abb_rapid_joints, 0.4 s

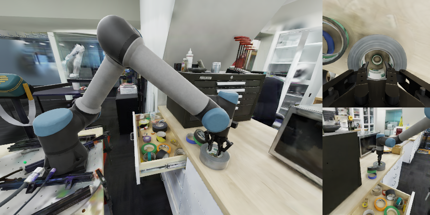R joints -212 -51 86 -125 -90 -43, 650 -255 61, -1 0 -100, 19 -98 -1, 33. Camera 194 -533 462, 43 83 -36, 89 -45 2
MoveAbsJ [-212.4,-51.0,86.4,-125.1,-90.1,-43.4], vmax, fine, tool0;
g_MoveTo 33.2;

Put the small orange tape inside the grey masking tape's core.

MoveAbsJ [-211.5,-58.5,90.1,-121.4,-90.1,-41.5], vmax, fine, tool0;
g_MoveTo 45.3;
